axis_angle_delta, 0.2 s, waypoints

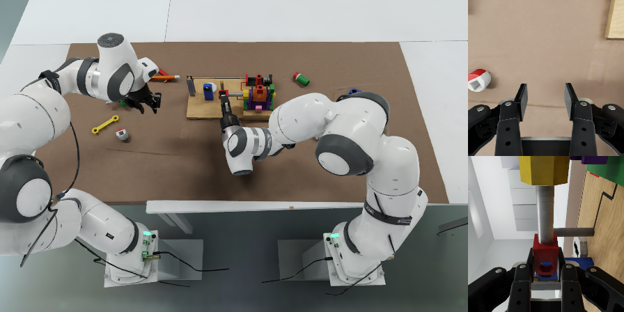R 529 68 94, 98 22 -1, -1 0 -100, 27. L 431 342 141, 1 -1 -100, -1 -100 1, 45. Camera -179 1 1049, 42 2 -91, 0 -100 -2

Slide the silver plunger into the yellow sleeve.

right position: -0.2 -0.5 0.4; rotation: 0.06 -0.53 0.84 1.2; gripper: 0.0
left position: 0.0 0.0 0.0; gripper: 4.5
